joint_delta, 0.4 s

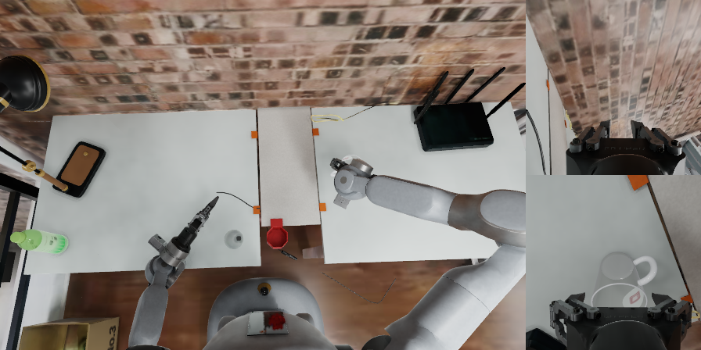R joints 38 46 -108 104 -27 -14 -53, 526 -319 83, 43 -25 -87, 51 86 1, 101. L joints -88 68 150 -90 -83 25 51, 418 148 143, 73 -63 27, -35 0 94, 31. Camera 168 5 1148, 31 -1 -95, -4 -100 0

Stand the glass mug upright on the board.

R486508499481497502511496 L500500500500500500500501
